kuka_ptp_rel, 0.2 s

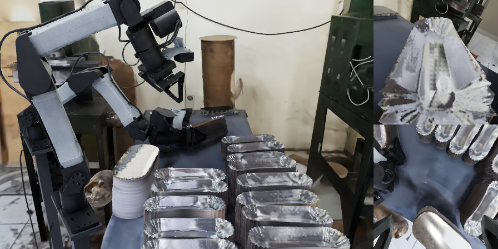R joints -14 78 98 -85 -7 -10, 273 -307 295, 45 2 -89, -2 -100 -3, 98. L joints -49 147 95 33 -48 -31, 497 -124 41, 98 1 -21, 7 -95 29, 60. Camera -151 -1054 554, 50 78 -38, 84 -54 0

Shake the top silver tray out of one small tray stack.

L: PTP_REL {A1 3.46, A2 0.70, A3 0.25, A4 2.53, A5 6.08, A6 -16.29}
L: GRIP(52.2)
